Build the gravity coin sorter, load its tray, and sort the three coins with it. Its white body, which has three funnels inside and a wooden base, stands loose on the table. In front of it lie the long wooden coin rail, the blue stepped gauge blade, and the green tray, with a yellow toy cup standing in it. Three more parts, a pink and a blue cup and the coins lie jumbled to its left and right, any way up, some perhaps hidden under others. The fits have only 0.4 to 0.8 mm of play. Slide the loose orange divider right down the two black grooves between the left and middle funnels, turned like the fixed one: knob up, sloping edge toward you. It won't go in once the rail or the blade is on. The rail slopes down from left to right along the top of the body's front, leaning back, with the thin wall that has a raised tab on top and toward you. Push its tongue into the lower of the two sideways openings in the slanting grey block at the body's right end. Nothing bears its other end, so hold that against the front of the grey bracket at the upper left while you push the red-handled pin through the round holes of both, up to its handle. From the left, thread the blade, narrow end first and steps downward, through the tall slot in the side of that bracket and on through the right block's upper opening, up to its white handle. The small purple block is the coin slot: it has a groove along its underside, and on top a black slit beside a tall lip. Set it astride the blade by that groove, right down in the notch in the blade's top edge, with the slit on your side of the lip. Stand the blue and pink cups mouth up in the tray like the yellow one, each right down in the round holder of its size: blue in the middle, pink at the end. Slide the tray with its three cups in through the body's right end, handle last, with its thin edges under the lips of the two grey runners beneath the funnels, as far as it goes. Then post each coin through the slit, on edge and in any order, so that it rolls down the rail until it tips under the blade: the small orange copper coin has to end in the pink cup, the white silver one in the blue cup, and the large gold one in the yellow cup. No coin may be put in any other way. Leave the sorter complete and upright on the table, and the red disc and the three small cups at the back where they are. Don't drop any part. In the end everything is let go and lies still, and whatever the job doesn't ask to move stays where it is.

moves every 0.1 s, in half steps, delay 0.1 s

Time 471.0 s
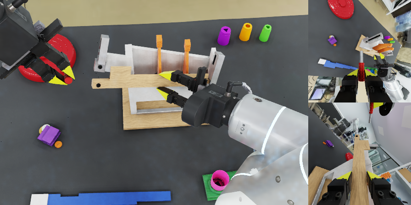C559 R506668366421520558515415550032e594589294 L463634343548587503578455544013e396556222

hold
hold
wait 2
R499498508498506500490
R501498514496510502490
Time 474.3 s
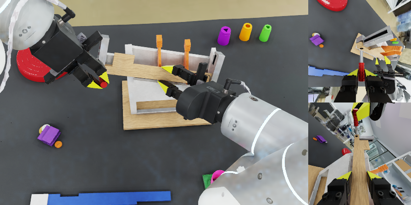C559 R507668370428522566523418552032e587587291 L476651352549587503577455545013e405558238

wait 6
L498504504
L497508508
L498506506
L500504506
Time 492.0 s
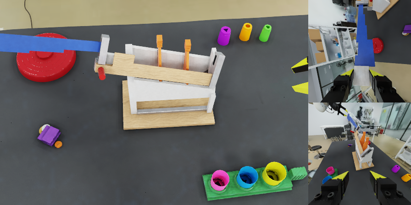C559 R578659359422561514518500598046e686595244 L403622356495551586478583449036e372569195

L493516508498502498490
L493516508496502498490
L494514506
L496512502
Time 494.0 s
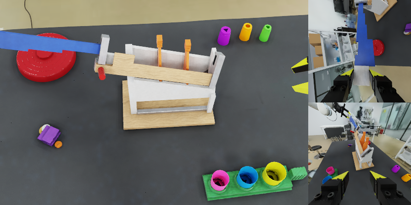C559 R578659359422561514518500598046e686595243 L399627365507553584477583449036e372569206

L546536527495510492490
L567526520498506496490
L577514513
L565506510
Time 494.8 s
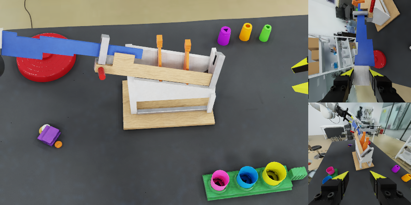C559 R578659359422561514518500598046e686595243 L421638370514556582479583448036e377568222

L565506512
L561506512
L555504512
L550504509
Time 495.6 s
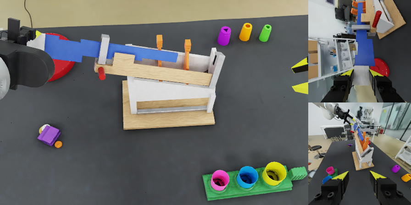C559 R578659359422561514518500598046e686595243 L440643372514556582479583448036e389563231

L520496505
L520494505
L516492505
L514492505
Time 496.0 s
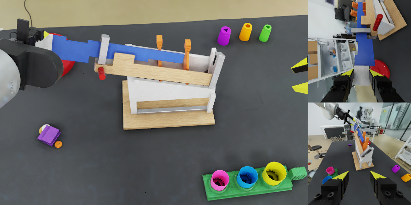C559 R578659359422561514518500598046e686595243 L443643373514556582479582448036e392562233

L514494505
L516494505
L514494503
L510492503
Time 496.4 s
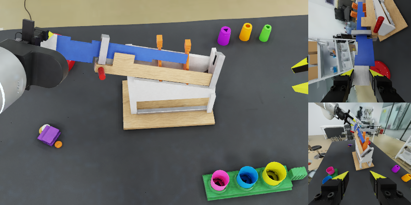C559 R578659359422561514518500598046e686595243 L445644373514556582479582448036e394561234

L506490504
L504490504
L504490502
L504490502
L504490502
L502492502
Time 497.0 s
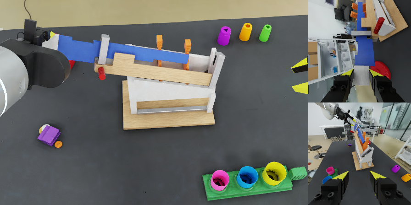C559 R578659359422561514518500598046e686595243 L446644373514556582478582448036e395561234

L502494502
L502496500
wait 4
L504496502
L508494505
L512494505
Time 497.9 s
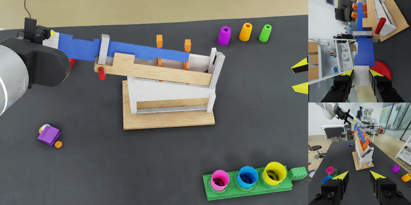C559 R578659359422561514518500598046e686595243 L446643373514555582478583448036e395561234

L512496503
L510498503500498500490
L510498503
L512498505
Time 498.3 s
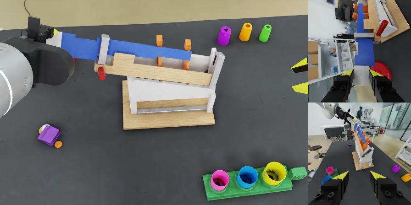C559 R578659359422561514518500598046e686595243 L448643374513555582479583448036e396560235

L512500503
L508498503
L504498502
L504498502
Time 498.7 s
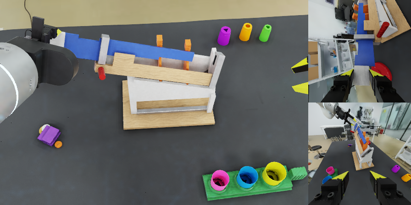C559 R578659359422561514518500598046e686595243 L450643374513555582479583448036e398559235

L502498502
L502496502
L502496502
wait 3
L510504501500500500506
L520512499500500498500
L530516498
L530518498
L530518498
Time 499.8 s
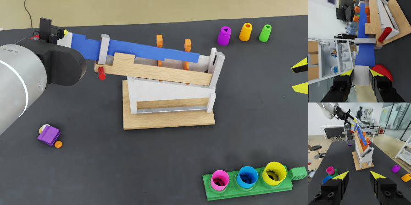C559 R578659359422561514518500598046e686595243 L454644374514554583481583448036e402559237

L526518498
L516518497
L510516497
L508518497
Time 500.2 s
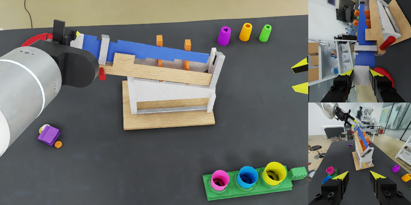C559 R578659359422561514518500598046e686595243 L459645374514554583480584449036e407558239

L506516496
L504514496
L504514498
L502512498
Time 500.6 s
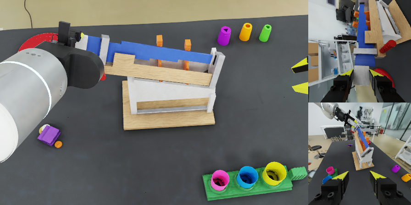C559 R578659359422561514518500598046e686595243 L461646374514554583480583449036e410557240

L502512498
L506512496
L506512496
L506508496
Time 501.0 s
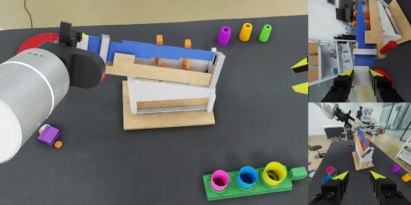C559 R578659359422561514518500598046e686595243 L461647375513554583480583449036e411557240

L508504499
L508506499
L506506496
L506508494
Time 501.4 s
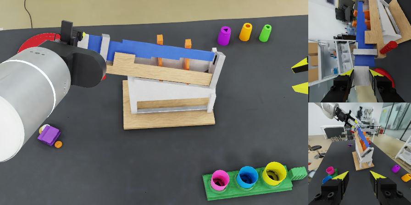C559 R578659359422561514518500598046e686595243 L462646375513554583480583448036e411557240

L506508494
L506508494
L506508494
L504506496
L504506496
L506506496
L506506496
L504506496
L504506496
L504506496
L500504496
L494502496
L490502495
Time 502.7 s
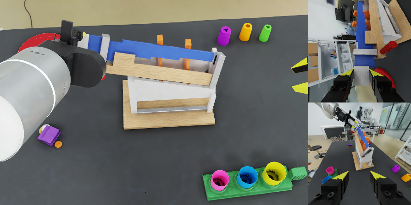C559 R578659359422561514518500598046e686595243 L462646375513554583479583449036e411557240

L486502495500498500500
L484502497
L482502499
L480502499
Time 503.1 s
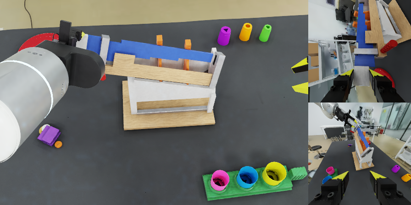C559 R578659359422561514518500598046e686595243 L461645375513554583479583449036e410557239

L478502499498498502500
L482506499
L488508497
L490510497
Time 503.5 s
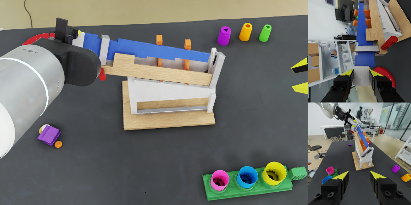C559 R578659359422561514518500598046e686595243 L460644375513554583478583449036e408557239

L490510497
L490510497
L490510497
L492508497
L492506499
L494504500
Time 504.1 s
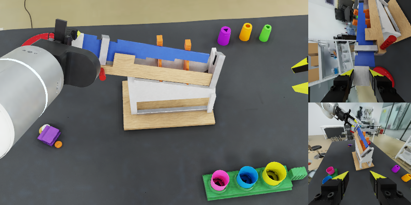C559 R578659359422561514518500598046e686595243 L459645374513555583478583449036e408557239

L496502500
hold
hold
L500504494502498500500
L503508490502496502500
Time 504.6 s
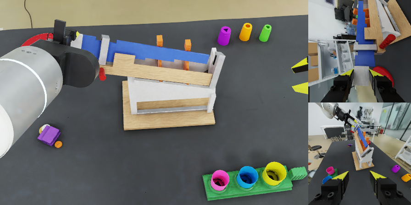C559 R578659359422561514518500598046e686595243 L458646374512555583480583448036e408557239

L510508495
L518508497
L514508499
L514508499
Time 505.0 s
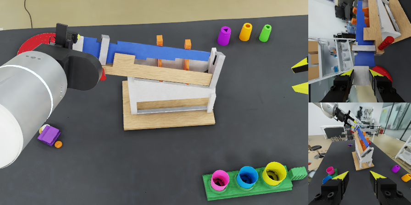C559 R578659359422561514518500598046e686595243 L459646374510554584480583449036e413556238

L514508499
L512506497
L512506497
L512508497
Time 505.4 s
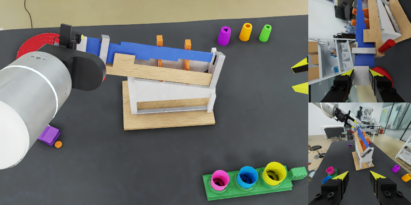C559 R578659359422561514518500598046e686595243 L461647374510554584480583449036e415555239

L512508497
L510504499
L510502499
L508502499
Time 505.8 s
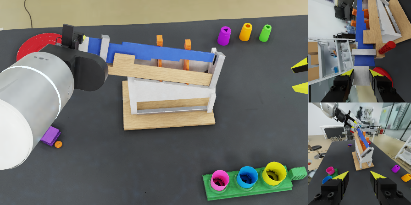C559 R578659359422561514518500598046e686595243 L462647374510554584479583449036e416555239

L508502499
L508502499
L508500499
L508500499
L506502498
L504502498
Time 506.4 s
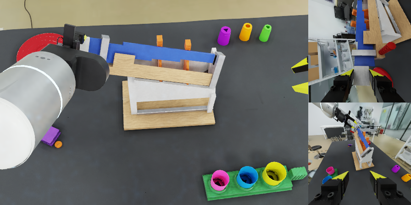C559 R578659359422561514518500598046e686595243 L462647374510554583479583449036e416555239

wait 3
L502500500
L502498500498500502500
hold
hold
L500500500
L504500500
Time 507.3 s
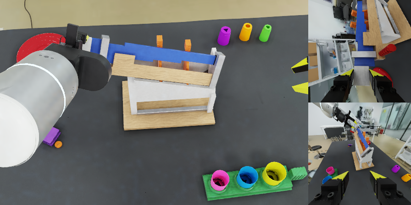C559 R578659359422561514518500598046e686595243 L463647374510555583478582448036e416555239

L506500500
L508502501
L508502501
L506502500
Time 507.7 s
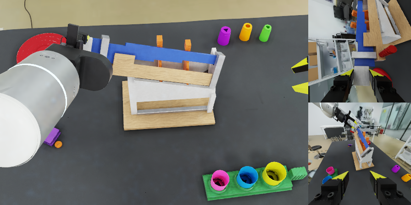C559 R578659359422561514518500598046e686595243 L464647374510555583479583448036e416555239

hold
hold
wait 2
L506502500
L512502501
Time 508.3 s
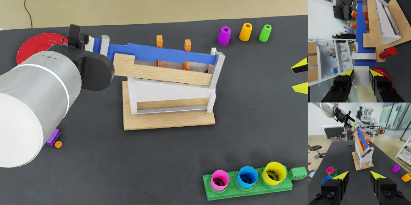C559 R578659359422561514518500598046e686595243 L464648374510555583478582448036e417555239

L514504501
L508502501
L506502502
L508502503
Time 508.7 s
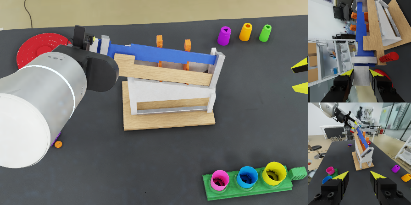C559 R578659359422561514518500598046e686595243 L466648374510555583478582448036e419555240

L510502501500500498500
L508502501
L504502502
hold
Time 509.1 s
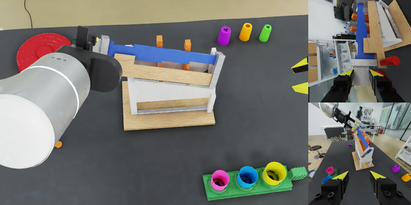C559 R578659359422561514518500598046e686595243 L468649374510555583479583448036e420555241

hold
hold
L502500500500500500515
L502500500500500500515
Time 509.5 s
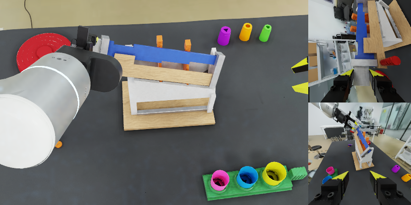C559 R578659359422561514518500598046e686595243 L468649374510555583479583448038e421555241

L500498500502498500509
hold
L500496502
L496496504
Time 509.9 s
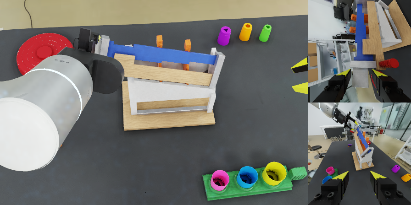C559 R578659359422561514518500598046e686595243 L469649374510555583479583448049e422555241

L496498502e494502500
hold
hold
hold
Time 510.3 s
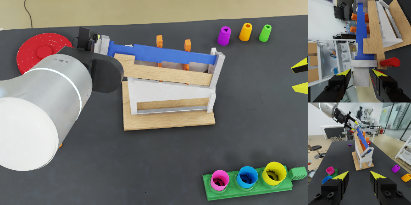C559 R578659359422561514518500598046e686595243 L468649374510554583479583448049e422555240

hold
hold
L497482484
L496464466
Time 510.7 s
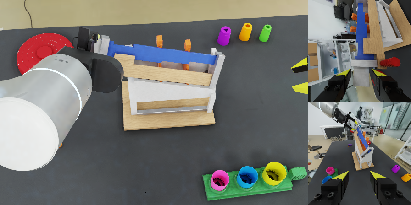C559 R578659359422561514518500598046e686595243 L468649374509554583479583448049e421554239

L495462460498492494500
L492470461495484490500
L484492473491470483517
L477508480491458477517
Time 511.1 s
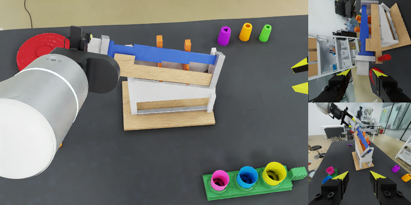C559 R578659359422561514518500598046e686595243 L466643368506556583485582445049e418552232

L475518484489452479509
L475522486485450479500
L477520486485450479500
L475520486487448477500
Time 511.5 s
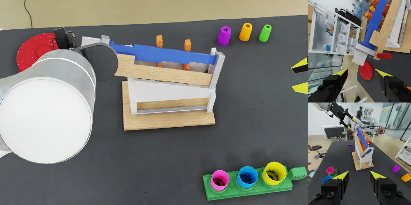C559 R578659359422561514518500598046e686595243 L459646365486565575527575440066e424549227

L475518488487448477500
L473518490487448477500
L472522492488446475500
L472526492487448477500
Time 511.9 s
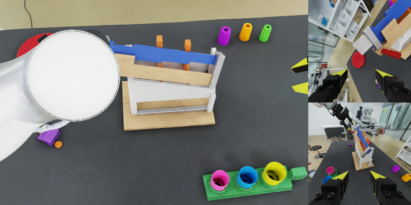C559 R578659359422561514518500598046e686595243 L454651363473575561559563449066e429549226

L472530494487448477500
L466536494488446475500
L464542496488446475500
L464546494486446475500
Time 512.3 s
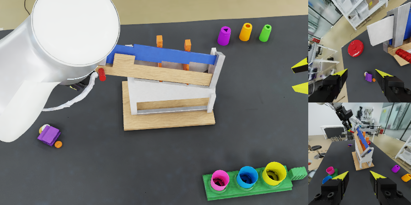C559 R578659359422561514518500598046e686595243 L449657360468586539588542477066e432550231

L464554494486446475500
L464556496486446475500
L462562492485446477500
L464564494486446475500
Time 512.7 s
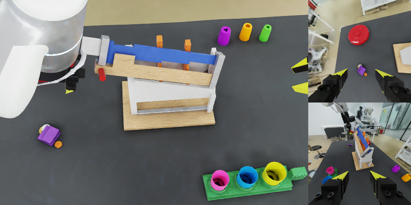C559 R578659359422561514518500598046e686595243 L444666358474594520596525507066e432552237

L464572492484446475500e469526550
L462576492484444475500
L466576492486446473500
L466574492486446473500
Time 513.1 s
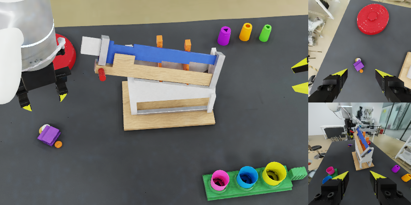C559 R578659359422561514518500598046e686595243 L438679357487599502589510544066e427557247

L467576488486446473500
L467578488486446473500
L471570486485452477500
L473564484487460479500
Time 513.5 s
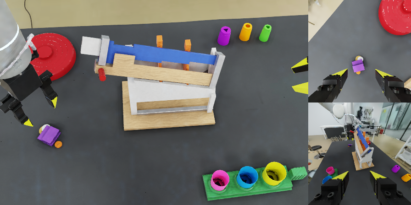C559 R578659359422561514518500598046e686595243 L431694356511599492563500578066e418564255

L483548489491470485500
L487536489493478488500
L496520494496490494500
L500508496
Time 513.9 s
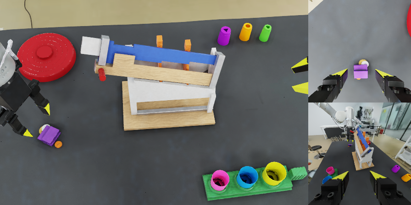C559 R578659359422561514518500598046e686595243 L428702354522597490546499589066e413568259

L502502498
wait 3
L504516498
L504530496500498500500
L505536492
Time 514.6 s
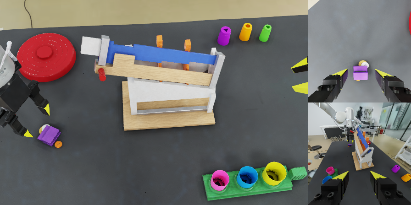C559 R578659359422561514518500598046e686595243 L428704355523597491545498589066e412569260

L503526490
L502520496
L502518498
L502520496
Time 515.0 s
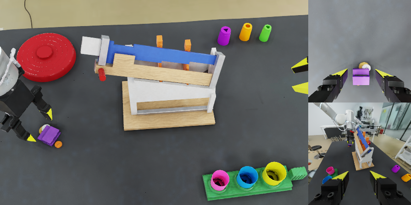C559 R578659359422561514518500598046e686595243 L428708354523597490544499590066e412570262

L502518496
L502516496
L502514498
L502514496
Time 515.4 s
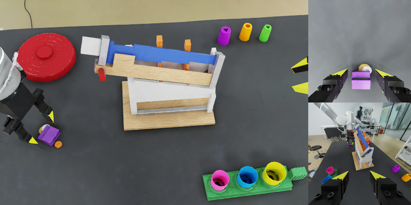C559 R578659359422561514518500598046e686595243 L429711354523597490544499590066e412571263

L502514498500498500500
L500510496500498500465
L500506496498500498465
L500502498498500498479
